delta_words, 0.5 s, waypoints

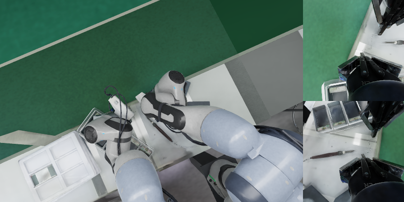R -25 997 75, -36 89 -29, -63 1 78, 1. L -137 1007 56, 28 91 30, 74 0 -68, 1. Camera 1032, 0 99 12, 100 0 0

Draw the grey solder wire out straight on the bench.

R right 3 away 8 tipnear 2 cw 7 tipleft 3 close 1 L left 2 up 5 near 8 tipnear 2 cw 11 tipleft 3 close 1
